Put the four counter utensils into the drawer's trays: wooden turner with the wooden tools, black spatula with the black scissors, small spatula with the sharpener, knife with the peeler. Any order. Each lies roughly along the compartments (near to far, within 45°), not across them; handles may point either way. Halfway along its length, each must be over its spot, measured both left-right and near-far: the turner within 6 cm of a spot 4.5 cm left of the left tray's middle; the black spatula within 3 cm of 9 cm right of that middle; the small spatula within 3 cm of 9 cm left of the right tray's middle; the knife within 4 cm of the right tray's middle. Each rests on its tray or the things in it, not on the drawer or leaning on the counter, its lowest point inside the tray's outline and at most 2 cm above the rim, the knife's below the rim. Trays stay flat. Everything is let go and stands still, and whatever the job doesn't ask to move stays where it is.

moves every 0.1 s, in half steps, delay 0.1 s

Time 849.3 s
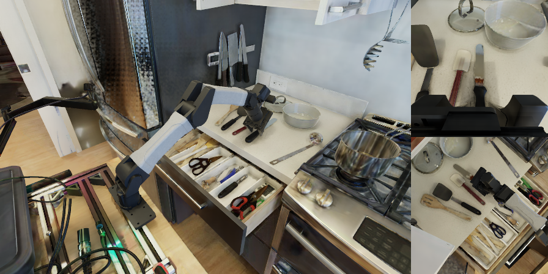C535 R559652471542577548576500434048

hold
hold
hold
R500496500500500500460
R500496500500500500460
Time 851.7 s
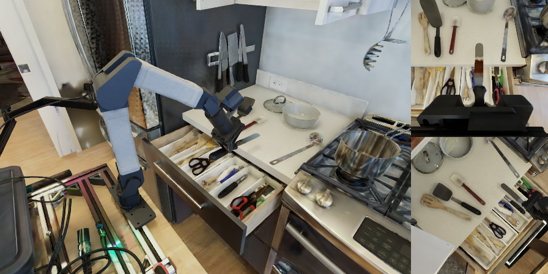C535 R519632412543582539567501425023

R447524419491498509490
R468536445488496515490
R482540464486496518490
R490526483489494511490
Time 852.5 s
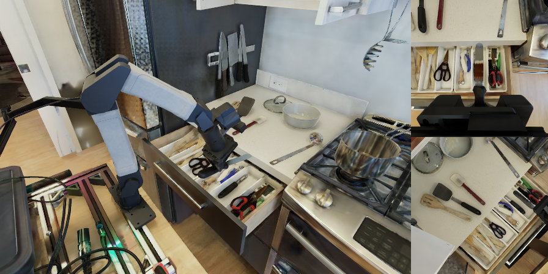C535 R511640398534589531566501425023

R504490500
R504490500
R504490500
R506490499
R506490501
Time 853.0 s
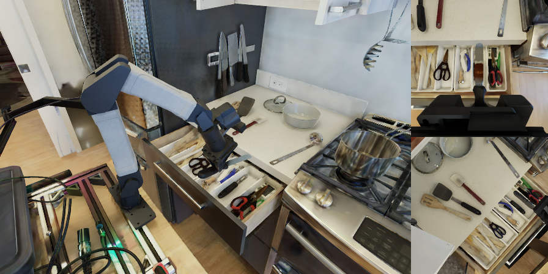C535 R510640397534589531566501425023

R504492502
R502494502
hold
hold
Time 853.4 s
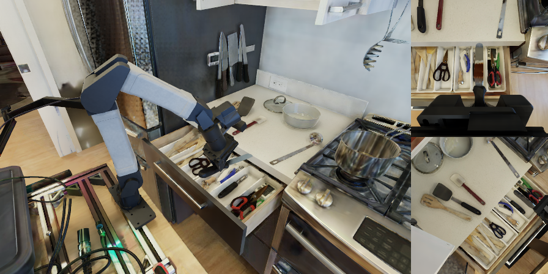C535 R511639398535589531566500425023

hold
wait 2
R491538493504500498490
R484574486507500493490
R480604486507498493490
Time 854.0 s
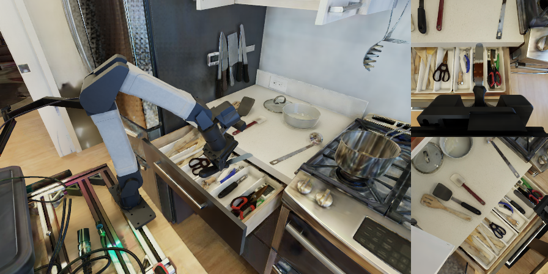C535 R511641397536588531566499425023

R487614491508498495490
R520586516507496493490
R546562533505496491490
R575538558507496489490
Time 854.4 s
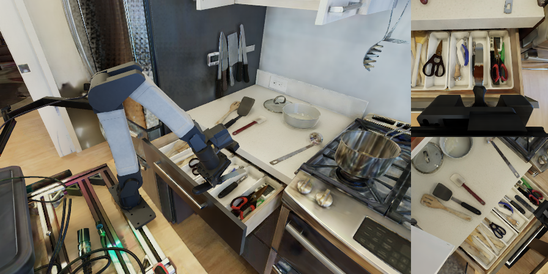C535 R506657394533589530566501425023

R593524576507498489490
R615518598512500483490
R620520604516502480490
R605536593523504475490
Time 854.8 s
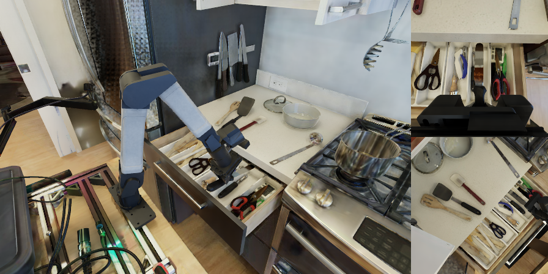C535 R520661405536587534569500427023

R589548581529506473490
R563554562535506466490
R550552551538502462490
R524546534536500464490
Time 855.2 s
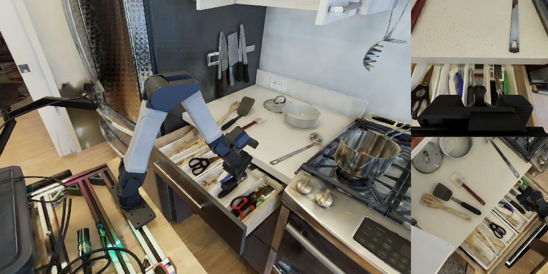C535 R533669415548578541567498426023

R508546519533498468490
R497542506524500479490
R492540499517500486490
R489538493508500495490
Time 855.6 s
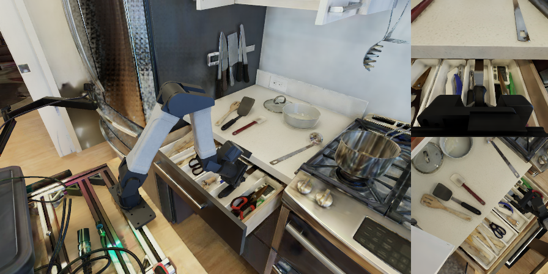C535 R532679416555568548567498426023

R483542490500500504490
R483534492501498506490
R483526494
R487518495
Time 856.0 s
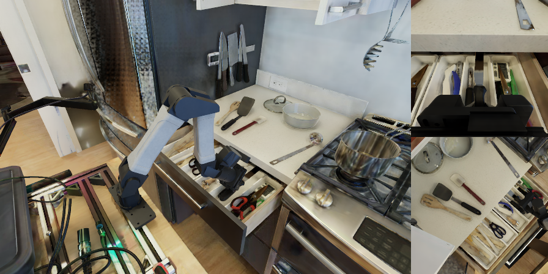C535 R531682415556567548566498425023

R488516499
R488516499
R488516499
R488514499
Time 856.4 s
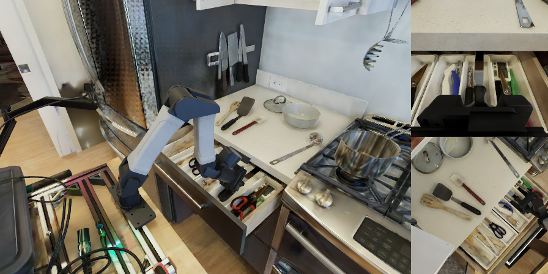C535 R531683415556567549567499425023

R492510499
R494504499
hold
hold
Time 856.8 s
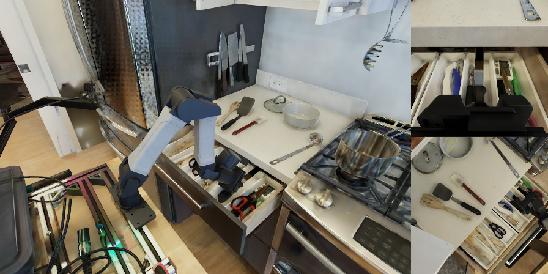C535 R530684415554568550567500426023

hold
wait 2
R500500500498500500516
R500500500498500500516
R500500500498500500516
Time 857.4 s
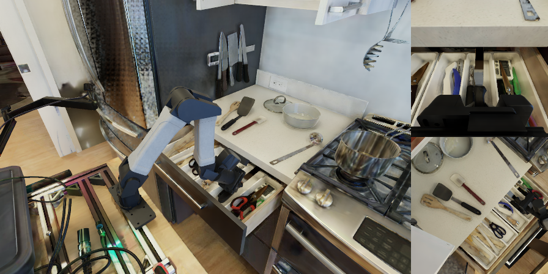C535 R529684415555567550567500426031

hold
R493466509498502502500
R486434518
R482386534
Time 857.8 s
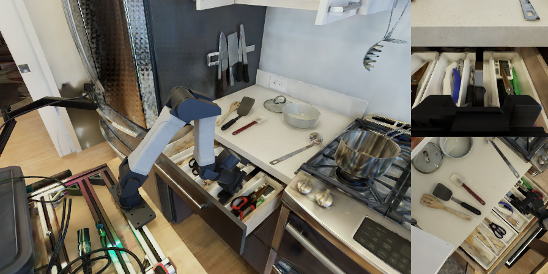C535 R529683414554568549567500426039

R480354553
R479348567499506506500
R476358571495508513500
R483378582492510517500
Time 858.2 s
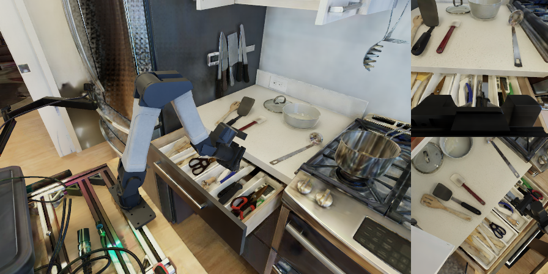C535 R529658425557563553569497428039

R484392590490510519500
R495422601488510521500
R506444610486512522500
R525482620484512522500
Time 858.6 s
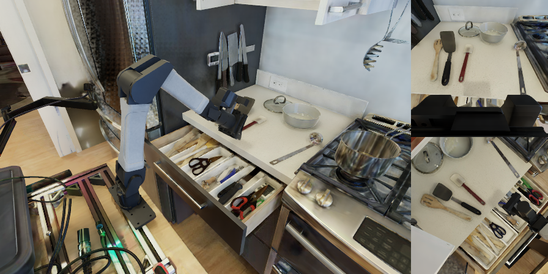C535 R532635447557561555571498429039

R534520625481512524500
R537550617479512526500
R540560612479512524500
R536558591480512522500
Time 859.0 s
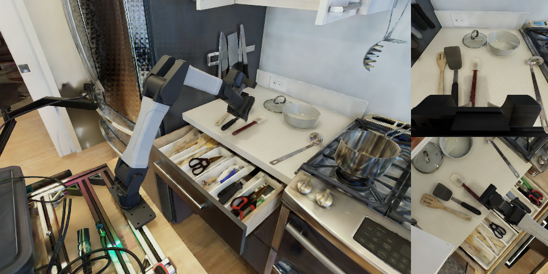C535 R544634475554566552570499428039

R528552575482510518500
R505542532484510516500
R486534500486508516500
R473530477486508516500
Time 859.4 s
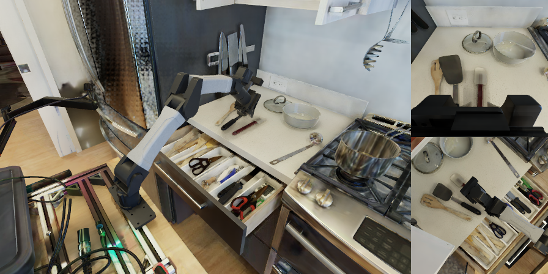C535 R550638487554568549568499427039

R480520482491506511500
R487514489493506507500
R489510491495504507500
R489508493496504504500
